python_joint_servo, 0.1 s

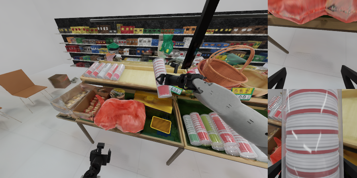R joints -46 -50 36 119 -105 -33 -47, 646 -134 592, 83 40 -39, 30 -91 -30, 75. L joints -37 9 5 -121 3 33 0, 376 294 130, 78 6 -62, -2 -99 -12, 89. Torso joints -275. Base. Head 0 36. Camera 152 60 865, 81 0 -58, 0 -100 0
right.servo_j([-0.799, -0.876, 0.637, 2.084, -1.841, -0.583, -0.820])
right.gripper.move(0.075)
left.servo_j([-0.647, 0.154, 0.083, -2.119, 0.047, 0.582, -0.002])
left.gripper.move(0.089)
torso.move(-0.275)
base.move(0.000, 0.000, 0.000)
head.move(0.000, 0.620)

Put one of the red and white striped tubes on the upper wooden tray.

right.gripper.move(0.065)
base.move(0.007, 0.006, 0.001)
